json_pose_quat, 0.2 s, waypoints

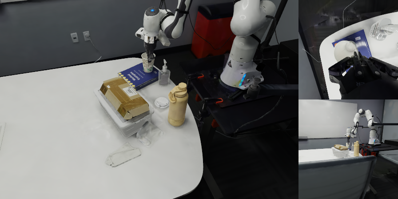R 361 -359 150, -2 -19 -98, 5 98 -19, 9. Camera 704 735 935, -21 -68 -70, -95 30 0
{"arm": {"position": [0.361, -0.359, 0.150], "rotation": [0.006, -0.026, -0.995, 0.094], "gripper": 0.009}}

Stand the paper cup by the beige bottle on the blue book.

{"arm": {"position": [0.363, -0.361, 0.145], "rotation": [0.005, -0.026, -0.995, 0.093]}}
